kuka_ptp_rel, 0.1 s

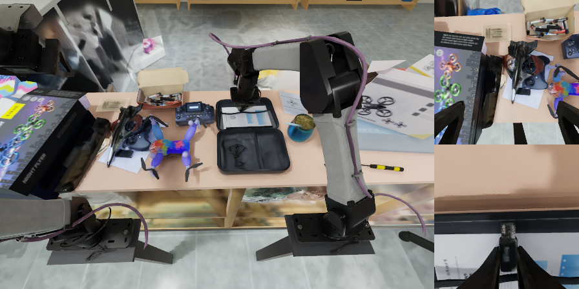R joints 24 135 105 -50 5 21, 453 -120 19, 19 0 -98, 4 -100 1, 16. L joints 12 74 91 -78 5 12, 277 353 311, 49 1 -87, -2 -100 -2, 90. Camera -87 -1 558, 56 -2 -83, -3 -100 1

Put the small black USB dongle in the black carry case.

R: PTP_REL {A1 0.30, A2 -2.22, A3 -0.79, A4 -2.00, A5 0.09, A6 0.37}
R: GRIP(8.9)
